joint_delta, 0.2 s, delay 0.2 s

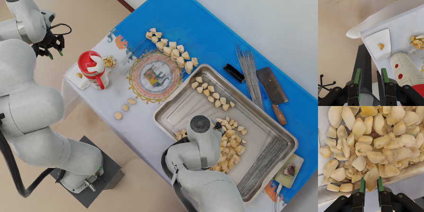R joints 19 6 17 -143 -12 142 65, 363 -50 82, -2 -14 -99, -28 -95 14, 25. L joints 24 -1 32 -129 -1 118 -5, 269 690 197, -8 -16 -98, 89 -46 0, 41. Camera 133 -17 1363, 20 17 -97, 64 -77 0

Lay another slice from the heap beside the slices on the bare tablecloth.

R499480504493531482470499 L500500500500500500500501
